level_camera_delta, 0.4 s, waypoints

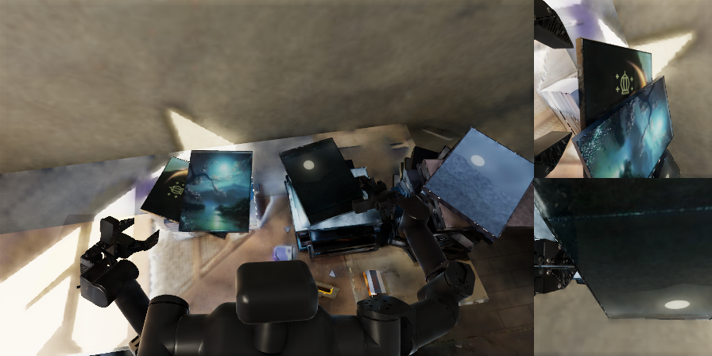R 403 1145 628, -25 58 77, -18 -81 56, 0. L -419 1054 386, 34 60 72, 91 -1 -41, 103. Camera 1349, 1 88 48, 100 -1 0

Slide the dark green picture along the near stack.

R481499486501501500500
